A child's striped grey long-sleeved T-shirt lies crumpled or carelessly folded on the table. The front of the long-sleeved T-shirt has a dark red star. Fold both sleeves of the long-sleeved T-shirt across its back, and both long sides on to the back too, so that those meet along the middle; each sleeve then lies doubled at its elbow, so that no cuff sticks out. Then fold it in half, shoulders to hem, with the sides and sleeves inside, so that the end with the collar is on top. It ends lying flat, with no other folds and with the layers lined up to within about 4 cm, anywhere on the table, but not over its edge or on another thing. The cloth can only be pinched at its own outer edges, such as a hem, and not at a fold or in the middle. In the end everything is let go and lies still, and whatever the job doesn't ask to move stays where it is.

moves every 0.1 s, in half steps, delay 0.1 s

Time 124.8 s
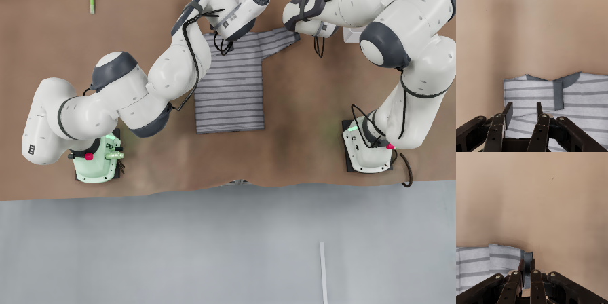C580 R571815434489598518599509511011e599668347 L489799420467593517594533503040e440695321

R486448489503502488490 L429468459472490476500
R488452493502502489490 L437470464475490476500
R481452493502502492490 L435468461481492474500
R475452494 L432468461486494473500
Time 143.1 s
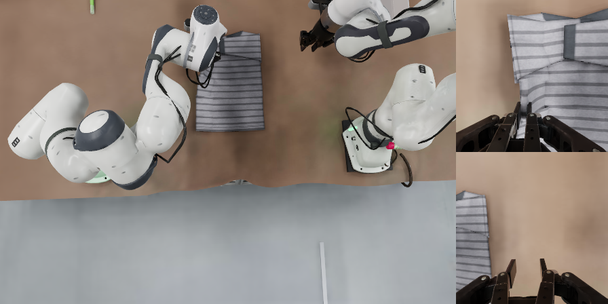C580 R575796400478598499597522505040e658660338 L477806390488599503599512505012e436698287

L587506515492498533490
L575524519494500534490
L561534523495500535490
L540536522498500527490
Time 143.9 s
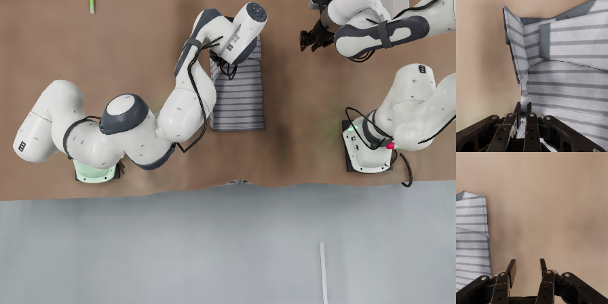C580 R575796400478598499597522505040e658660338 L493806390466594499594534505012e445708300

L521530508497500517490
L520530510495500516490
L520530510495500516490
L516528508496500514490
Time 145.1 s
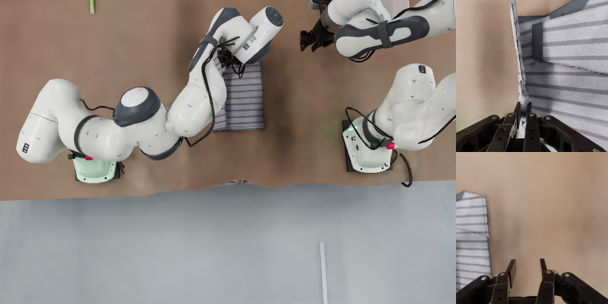C580 R575796400478598499597522505040e658660338 L496811391456590498590544505012e449716307

hold
L502496497
L500496496
L498496496
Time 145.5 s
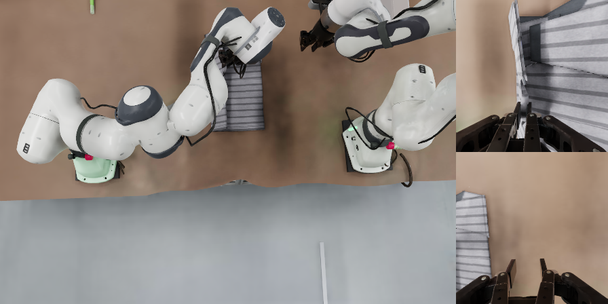C580 R575796400478598499597522505040e658660338 L497812392455589498589545504012e450717308

L498496496
L498496496
L498496496
L498496496
L498496496
L498496496
L498496496
L498498496
L498498496
L498498496
L498498496
L498500496
L498500496
hold
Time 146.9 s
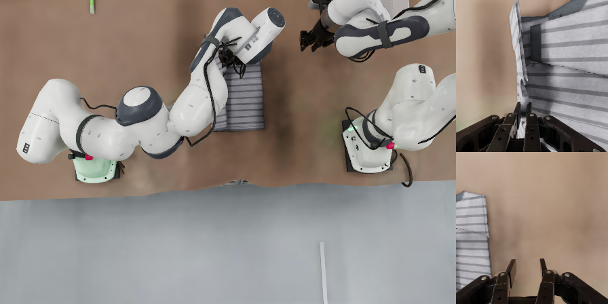C580 R575796400478598499597522505040e658660338 L496811392455589498589545505012e449717308

hold
hold
hold
hold
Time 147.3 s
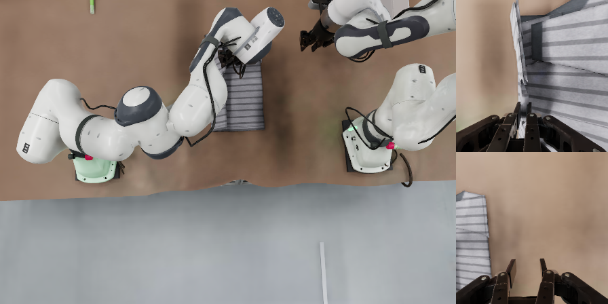C580 R575796400478598499597522505040e658660338 L496811391456590498589545505012e449717307

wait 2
L502502501498500499529
L502502501498500499529
L502502501498500499529
L502502501498500499517
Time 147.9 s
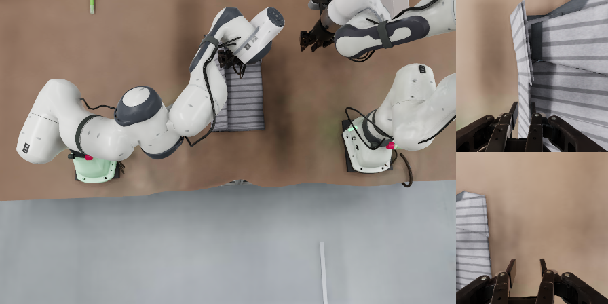C580 R575796400478598499597522505040e658660338 L496811391456590498589545505037e449717308

hold
hold
hold
hold
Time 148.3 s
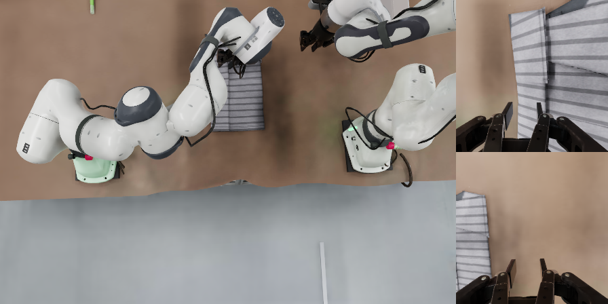C580 R575796400478598499597522505040e658660338 L496811391456590498589545505041e449717308

hold
hold
hold
hold
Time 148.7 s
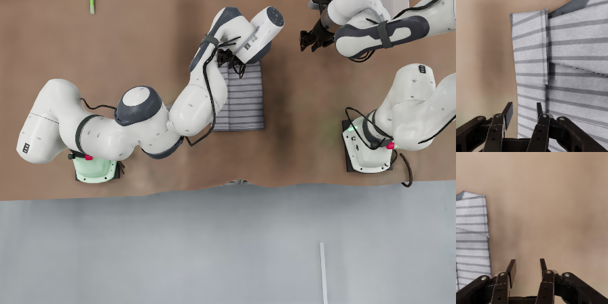C580 R575796400478598499597522505040e658660338 L496811391456590497589544505041e449716307

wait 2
L500470500503502488500
L497442501504502474500
L494436499504502474500
L461434488504500474500
L436442482506500475500
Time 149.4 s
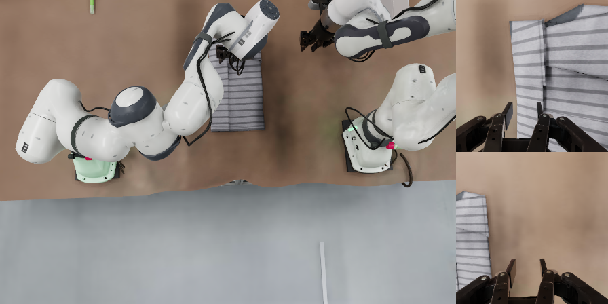C580 R575796400478598499597522505040e658660338 L497804393466594499594534504041e446710303

L419450484507502476500
R498502499 L407456484509502477500
R496502500 L403458483509502477500
R494504499501500498500 L403458483509502477500e423420426
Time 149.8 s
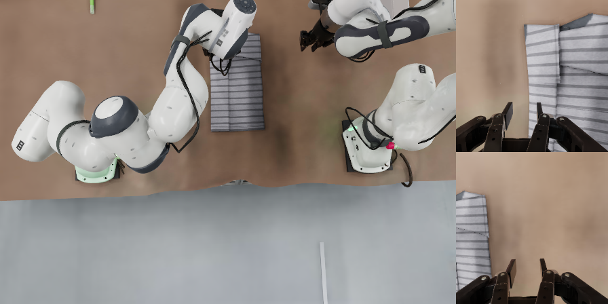C580 R575796400478598499597522505040e658660338 L485798393476597502597524504041e439700294

R496504500 L429466485507500481500e436434447
R482508499500502496500 L431472486505500480500
R466514498 L429474490502502478500
R454520498501502494500 L419474498503502476500
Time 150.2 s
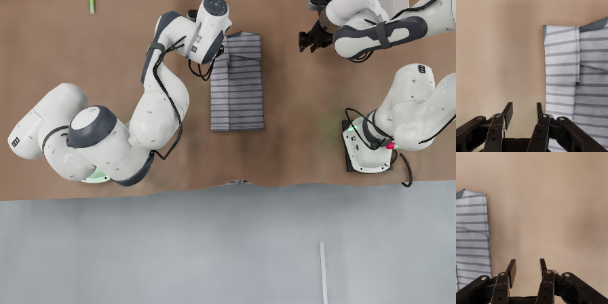C580 R573797399479598498598521505040e655660339 L472796391483598504598517505041e432692287

R464518502502502492500 L440474499502502480500
R457524505503502490500 L441480497501500479500
R449528504503502490500 L440484499502500478500
R435532503505502489500 L430484504501502475500e437438497
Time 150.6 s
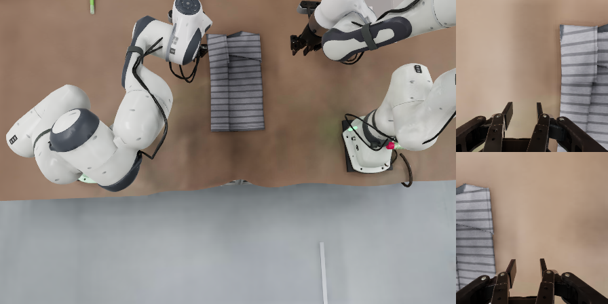C580 R565799396483598497598518505040e645659341 L460796391490599503599510505041e426687284

R451528508506500490500 L447482503502502478500e443446501
R452532513509498489500 L445484502500502477500
R450532517506500490500 L445484502499500474500
R442534514506498490500 L435484507500500472500
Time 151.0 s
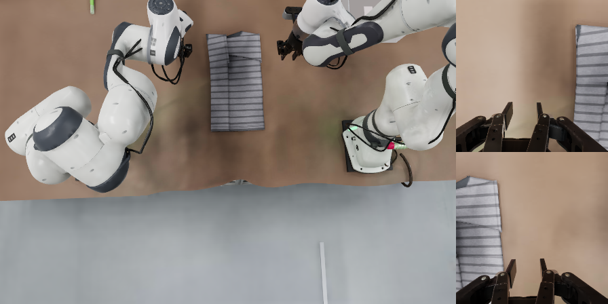C580 R555803393487599496599513503040e629658339 L448797391497600502600503505041e420681284

R459528522508498491500 L451482508502500478500
R459530522510496487500 L451484508502502478500
R455530517507498485500 L449484511503502476500
R444532511504496486500 L440484515502502473500
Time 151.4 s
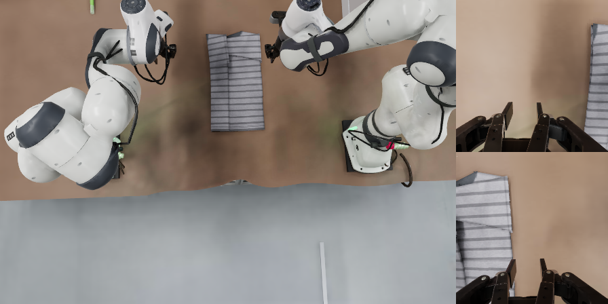C580 R546807392491600498600509503040e612660334 L436798390504600500600495505041e416677285

R458526515505496489500 L456482515503500476500e474478508
R459534517505498489500 L455484517503500476500e478482510
R462538521503498490500 L454482521505500477500
R470532522502500492500 L462480524505500480500
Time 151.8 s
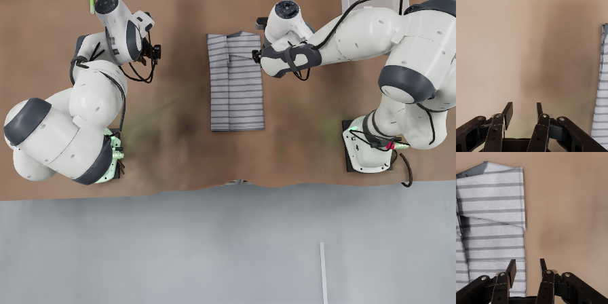C580 R536811390496600499600504505040e599665328 L425799390513599498599487505041e413674287

R480536525501500494500e433538490 L477478526506500483500
R493542526 L493476526507500485500e502500504
R502532527 L508474529506500487500e510508499
R510532530 L513474529506500490500
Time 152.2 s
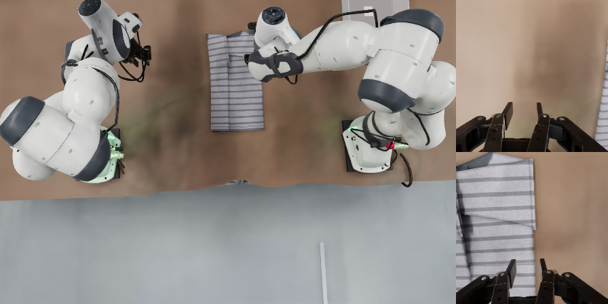C580 R532817389499600499600501504040e590669326 L420800389517598498598483505041e412673288

R512530531 L514472532507500492500
R511528528 L513470533509500494500
R512518531 L514470534509500494500e524524484
R512516531 L514470534509500494500e528528482
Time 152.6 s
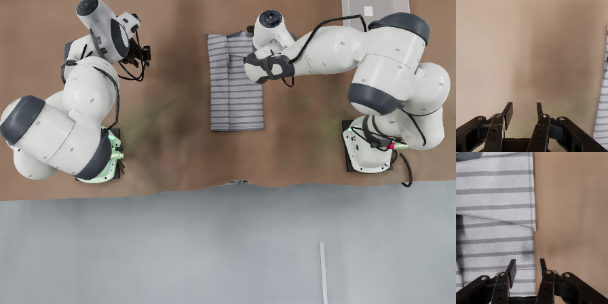C580 R532821389500600498600500504040e586672326 L420800389520598497598481506041e413674288

R509514531 L511472532509500496500
R510516530 L505476526509500501500
R510518530 L502484515506500501500
R511518532 L500492504
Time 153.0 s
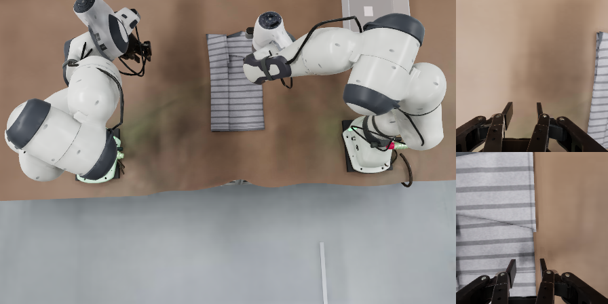C580 R532824389500600498600500504040e584674326 L422797393521598501598479505041e416676287

R511514532 Le517520487
R511508532 Le511514493
R511502532 L499504497
R511500532 L497506498
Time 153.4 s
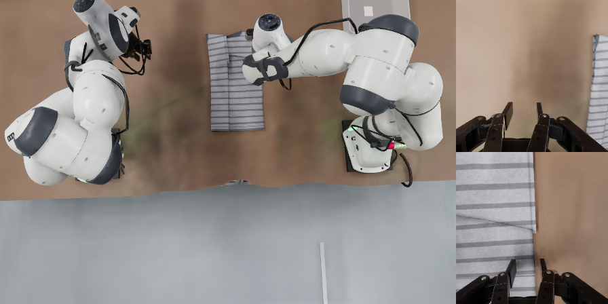C580 R532826389500600498600500504040e582675327 L422796393521598502598479505041e417678285

R512498531 L497506498
R511498525 L497504498
R510500515 L499504497
R504500505
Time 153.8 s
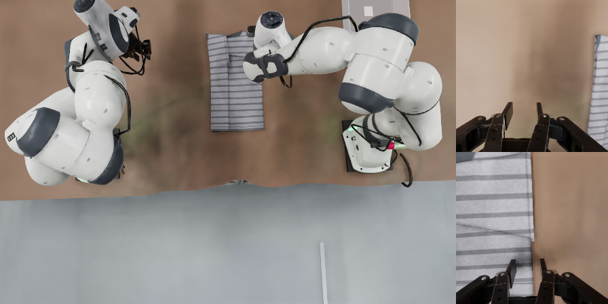C580 R533825393499600500600501504040e582675328 L421796393521598501598479505041e418679284

hold
R500500496
R502500497
hold
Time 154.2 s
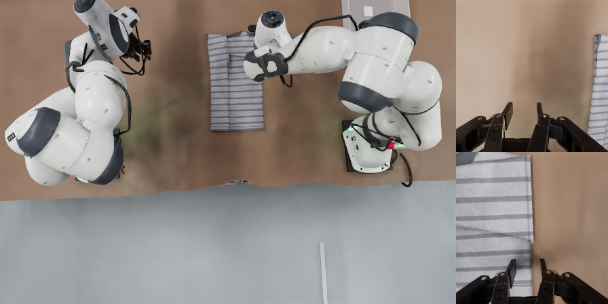C580 R533825393499600500600501505040e582675328 L422796393521598501598479505041e418679285

hold
hold
hold
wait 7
R499498497501500498460
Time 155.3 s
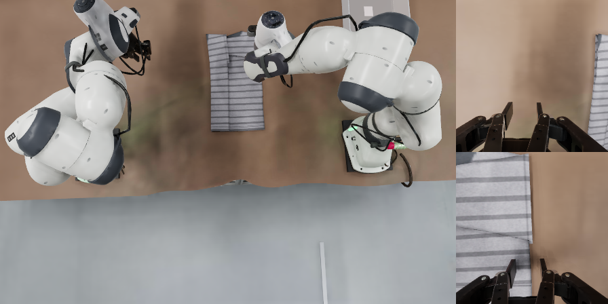C580 R534826393499600500600501505040e582675328 L421797393521598501598479505041e418679285

R498498499501500498460
R498498499501500498462
R500500500500500500479
R500500500500500500489
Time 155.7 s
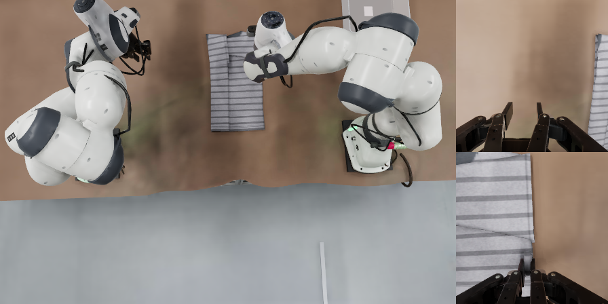C580 R533825393499600500600501505012e582675328 L421797393521598501598479505041e418679285

R500502500500500500489
R498486499500500500489
R496472500
R492448498
R488428493
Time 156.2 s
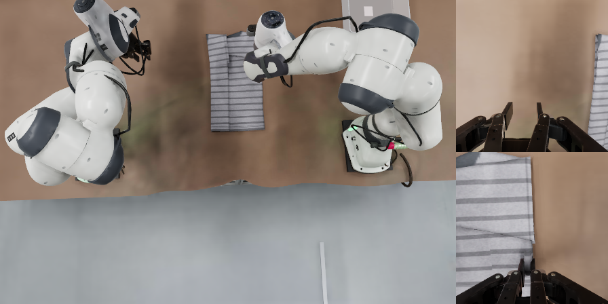C580 R533824394499600502600501505012e584674327 L421797393521598501598479505041e418679285

R477418488496500495490
R467414485495500492490
R456420487495500490490
R446426493497498486490
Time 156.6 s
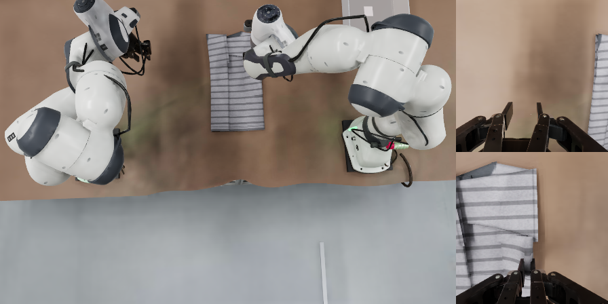C580 R529813392501600501600499504012e587671324 L421797393521598501598479505041e418679285

R436442498500498481490
R431454502502498478490
R425472508504498470490
R425488515507498462490
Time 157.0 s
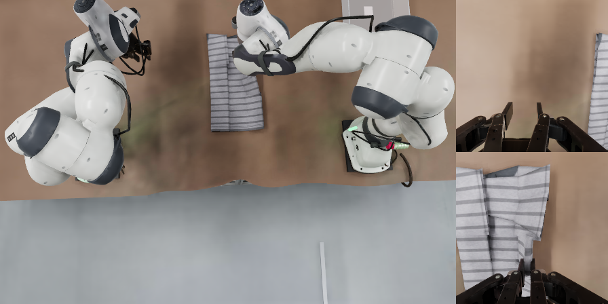C580 R521805389506600497600494505012e587672323 L422797393521598501598479505041e418679285

R427510521510498457490
R433526525511498455490
R447534529511498458490e401606517
R467530531508498467490e429580525
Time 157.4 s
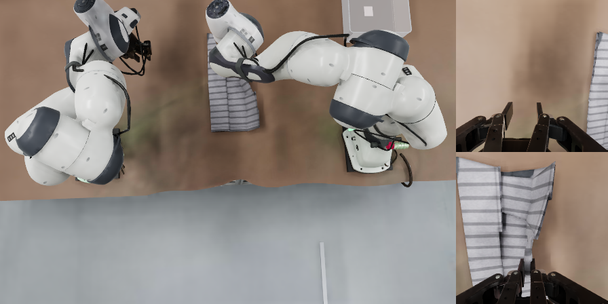C580 R510804387522598498597478505012e577680320 L422797392521598501598479505041e418679285

R476526532507500474490
R482516529504500479490
R486510524504500479490
R485510521504500481490
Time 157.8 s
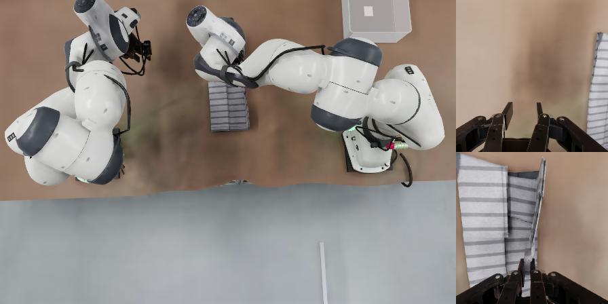C580 R506809389533594500594467505012e568691322 L422797392521598501598479505041e418679285

R486514519504500481490
R487516518504500481490
R489518519504500481490
R492514521505500484490
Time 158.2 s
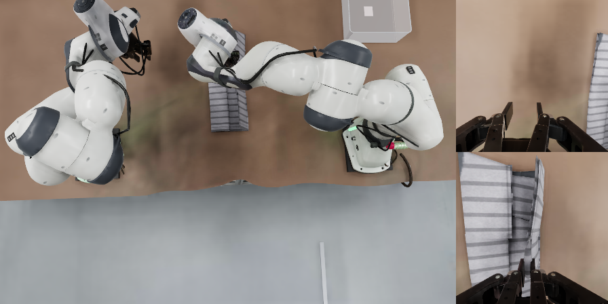C580 R503810388538592500592462505012e565695323 L422797393521598501598479505041e418679285

R496510521504500486490
R501506522505500489490
R503502518503500490490
R506500518502500492490
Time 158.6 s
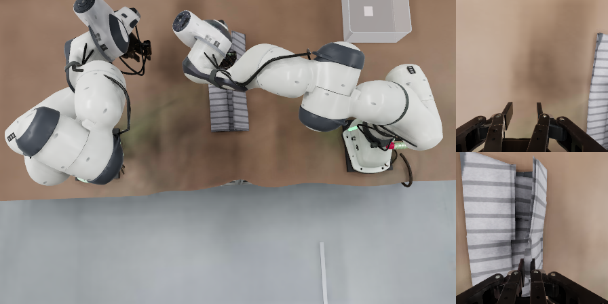C580 R502811389540592501591460505012e563699324 L422797393521598501598479505041e418679285

R507500516502500492490
R503502514501500494490
R501502510
R500502504
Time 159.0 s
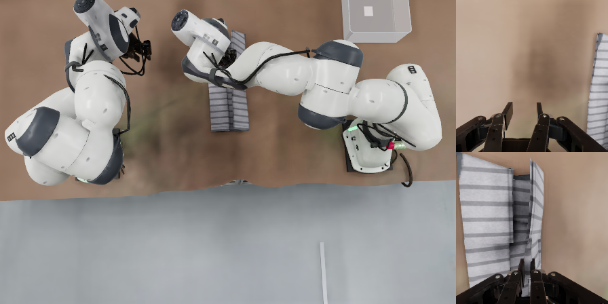C580 R503811391543590501590457505012e563699325 L422797393521598501598479505041e418679285

R499502502
hold
hold
hold
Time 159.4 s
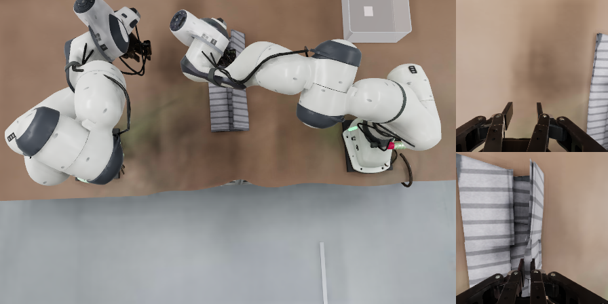C580 R503812391543590502590457505012e562700326 L422797393521598501598479505041e418678285

hold
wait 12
R503498499500500500534
R501498498500500500534
R501498498500500500534
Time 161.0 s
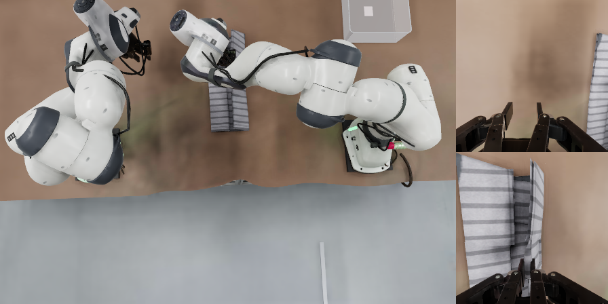C580 R503812391543590502590457505024e562700326 L422797393521598501598479505041e418678285

R501498498500500500521
R503498499500500500507
hold
hold
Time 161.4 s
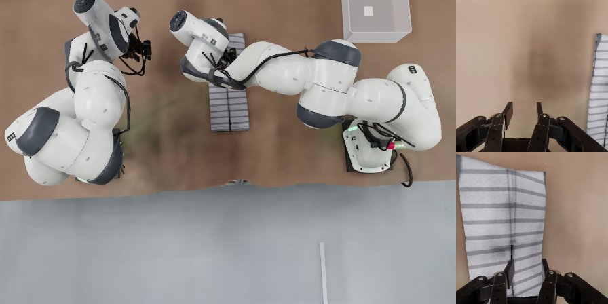C580 R503811391543590502590457505045e562700326 L422797393521598501598479505041e418678285

hold
hold
hold
hold
